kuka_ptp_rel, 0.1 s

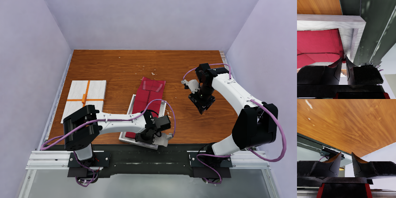R joints 12 90 69 -70 -1 -27, 231 -273 121, -1 0 -100, 62 -79 -1, 36. L joints -72 103 64 -54 0 31, 104 55 36, 0 2 -100, -98 22 1, 12. Camera -118 20 844, 49 -1 -87, 0 -100 2

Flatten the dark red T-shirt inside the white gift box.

R: PTP_REL {A1 0.32, A2 0.23, A3 0.27, A4 0.25, A5 -0.14, A6 -0.06}
R: GRIP(35.6)
L: GRIP(0.0)
